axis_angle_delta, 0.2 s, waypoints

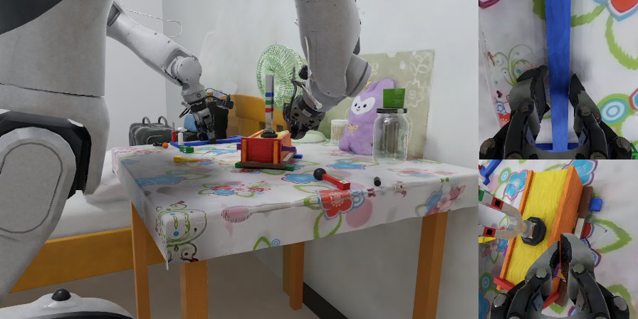R 485 -24 91, 11 82 -55, 82 -39 -42, 0. L 418 375 12, 34 2 -94, 7 -100 0, 23. Camera -22 -813 207, 41 89 -20, 91 -42 0

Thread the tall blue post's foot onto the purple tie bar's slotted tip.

right position: -0.8 -0.8 0.8; rotation: 0.96 -0.13 -0.25 2.3; gripper: 2.8
left position: -0.1 0.0 1.4; gripper: 1.0
